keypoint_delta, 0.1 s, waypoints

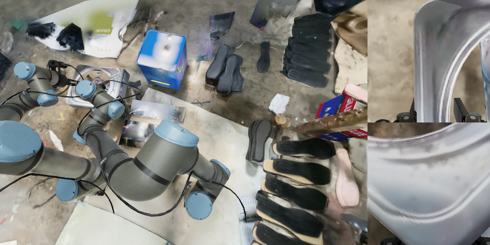R -445 879 296, -5 100 7, 80 0 60, 68. L -706 865 456, 3 95 30, 99 1 -15, 45. Camera 980, -5 97 23, 100 5 0

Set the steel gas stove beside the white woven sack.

R478498521519500517481500487 L480502520482499503526501497
